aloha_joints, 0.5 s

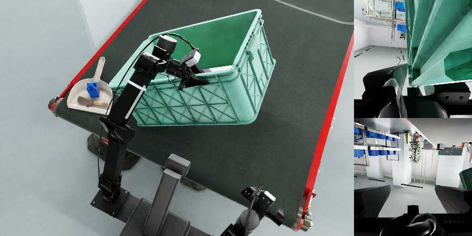R joints -19 6 5 0 0 0, 235 -330 222, 94 -32 -6, 32 95 -2, 85. L joints -8 117 144 -64 69 29, 404 32 482, 15 -97 -20, 98 17 -10, 19. Camera -254 -177 1329, 48 23 -85, 45 -89 0
[-0.137, 2.038, 2.519, -1.123, 1.208, 0.507, 0.22, -0.330, 0.110, 0.083, -0.001, -0.001, -0.007, 1.00]

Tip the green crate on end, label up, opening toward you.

[-0.136, 2.048, 2.557, -1.138, 1.176, 0.519, 0.00, -0.330, 0.110, 0.083, -0.001, -0.001, -0.007, 1.00]
